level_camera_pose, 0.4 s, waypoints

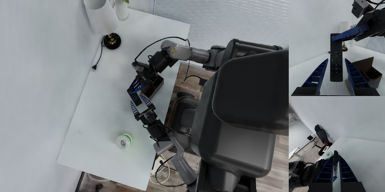R -67 753 155, -71 26 -65, -49 49 72, 14. L -43 813 117, -56 3 83, 83 0 56, 56. Camera 1027, 0 99 17, 100 0 0
R483688289429526435451549572014 L489703279444503583583500556056

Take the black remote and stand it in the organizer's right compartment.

R491687295428527436449541575000 L496703269444504583583500556072
